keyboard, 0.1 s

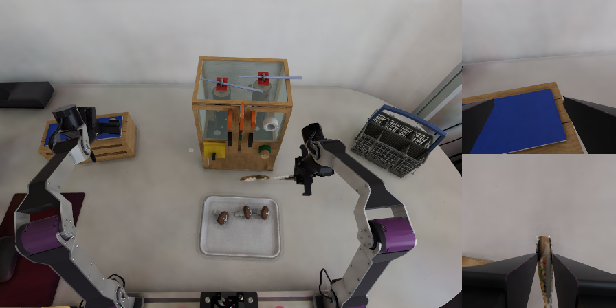R 234 775 382, -11 98 16, -3 16 -99, 19. L -439 663 540, -15 53 84, 98 17 7, 87. Camera 848, 1 85 52, 100 -1 0

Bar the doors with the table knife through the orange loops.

R> d5 r13 s5 i4 x19
